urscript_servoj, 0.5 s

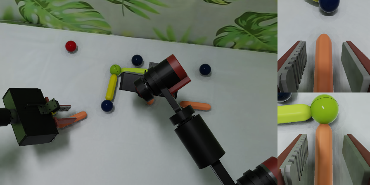R joints 145 -113 -119 -48 -10 83 44, 529 -44 51, 52 -7 -85, -12 -99 1, 32. L joints -87 -94 105 -119 -29 82 41, 414 181 53, 37 -65 -67, -87 -50 1, 31. Camera 55 -34 932, 44 3 -90, 6 -100 0
servoj([2.5354, -1.9700, -2.0851, -0.8412, -0.1693, 1.4416, 0.7596]) # right
rq_move(139) # right
servoj([-1.5145, -1.6334, 1.8262, -2.0839, -0.5103, 1.4340, 0.7217]) # left
rq_move(142) # left

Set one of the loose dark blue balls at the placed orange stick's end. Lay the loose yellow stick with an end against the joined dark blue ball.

servoj([2.5461, -1.9717, -2.0779, -0.8668, -0.1677, 1.4739, 0.7493]) # right
rq_move(141) # right
servoj([-1.5312, -1.6340, 1.8310, -2.1120, -0.5068, 1.4669, 0.6965]) # left
